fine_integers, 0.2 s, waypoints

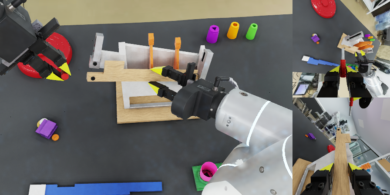R 637 13 185, 63 75 -20, 49 -19 85, 32. L 560 203 329, 0 -48 -88, 39 -81 44, 13. Camera 182 68 842, 52 -3 -85, -7 -100 0
63653,1341,18512,13464,19273,19153,3182,56029,20319,32917,25942,5225,-1330,1344

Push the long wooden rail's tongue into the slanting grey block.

64300,1294,18650,13995,18825,19004,1896,56029,20320,32914,25949,5209,-1312,11
